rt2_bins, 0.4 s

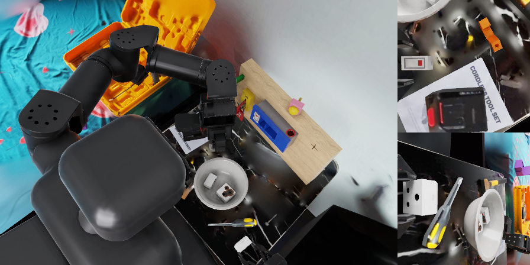R 235 -199 19, 6 86 -50, 100 -7 -1, 43. L 397 119 64, -1 1 -100, 58 81 0, 41. Camera 33 -205 1086, 30 34 -89, 75 -66 0

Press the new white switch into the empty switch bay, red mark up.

0 128 128 128 128 128 128 255 128 128 116 128 128 128 157
